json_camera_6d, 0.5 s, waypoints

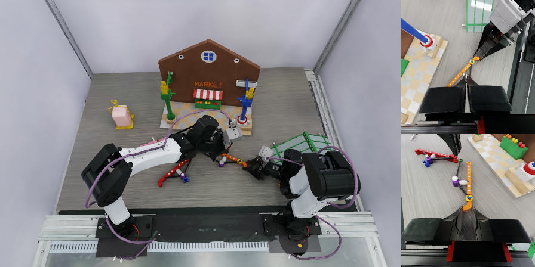R 188 131 1014, -84 -25 49, 48 -77 42, 24. L 102 67 946, 79 9 61, 27 83 -48, 0. Camera 966, -2 -50 -87
{"right": {"position": [0.188, 0.131, 1.014], "rotation": [-0.270, -0.584, -0.766, 0.479, -0.771, 0.419], "gripper": 0.024}, "left": {"position": [0.102, 0.067, 0.946], "rotation": [0.548, -0.544, -0.635, 0.274, 0.834, -0.478], "gripper": 0.000}}

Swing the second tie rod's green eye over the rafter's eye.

{"right": {"position": [0.188, 0.131, 1.014], "rotation": [-0.270, -0.584, -0.766, 0.479, -0.771, 0.419], "gripper": 0.000}, "left": {"position": [0.036, 0.068, 0.967], "rotation": [0.499, -0.772, -0.393, 0.663, 0.632, -0.401], "gripper": 0.000}}
